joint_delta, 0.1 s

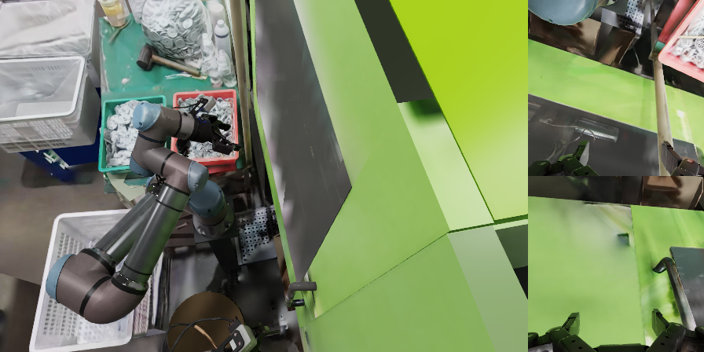R joints 144 -155 131 -110 -132 33, 145 -185 437, 85 2 -53, -5 100 -4, 88. L joints 142 -160 141 -108 -123 24, 123 446 327, 75 6 -66, -23 96 -17, 88. Camera 103 -173 1318, 8 43 -90, 98 -18 0

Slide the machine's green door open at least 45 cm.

R659597446496454581500 L612587544468599511500
